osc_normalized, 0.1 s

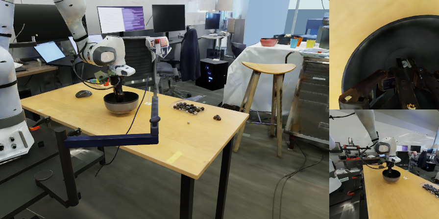R 482 -83 42, 1 3 -100, 50 87 3, 10. Camera -316 -940 501, 75 53 -39, 58 -81 0

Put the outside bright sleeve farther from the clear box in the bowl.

[0.000, 0.000, -0.020, 0.000, 0.000, 0.000, 0.99]
